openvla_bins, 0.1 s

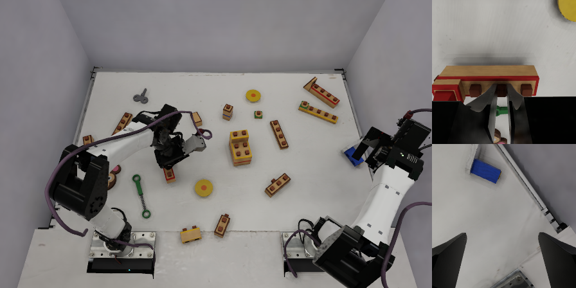R 476 61 854, 38 -6 92, 80 52 -30, 92. L -162 70 983, 23 42 88, 32 82 -48, 13. Camera 965, 1 -49 -87

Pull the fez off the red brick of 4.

128 128 128 128 128 128 255 128 128 128 128 128 128 0
